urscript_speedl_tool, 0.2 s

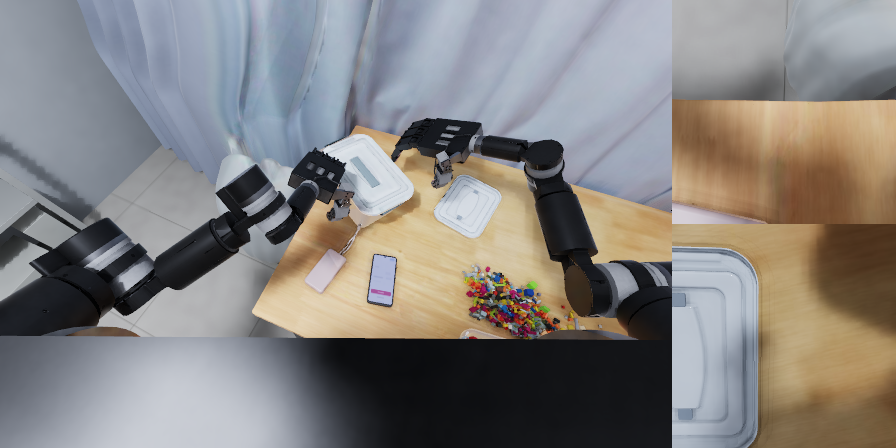R 293 698 584, -64 73 -26, 9 40 91, 117, tips -36 84 169, 63 209 226, 66 237 201, 61 255 169. L -32 692 460, 68 73 5, 50 -41 -76, 114, tips -30 -93 164, 37 -211 208, 41 -241 184, 39 -258 152. Base. Camera 898, 0 86 50, 100 0 0

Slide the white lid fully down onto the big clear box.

speedl(in_tool([-0.001, 0.001, 0.001, 0.00, 0.00, 0.00]), a=5) # right
rq_move(0) # right
set_thumb([0.000, 0.000, 0.000]) # right
set_index([0.000, 0.000, 0.000]) # right
set_middle([0.000, 0.000, 0.000]) # right
set_ring([0.000, 0.000, 0.000]) # right
speedl(in_tool([-0.001, -0.001, 0.004, -0.01, 0.01, -0.01]), a=5) # left
rq_move(18) # left
set_thumb([0.000, 0.000, 0.000]) # left
set_index([-0.005, 0.002, -0.001]) # left
set_middle([0.000, 0.000, 0.000]) # left
set_ring([0.000, 0.000, 0.000]) # left
set_base([0.000, 0.000, 0.00])
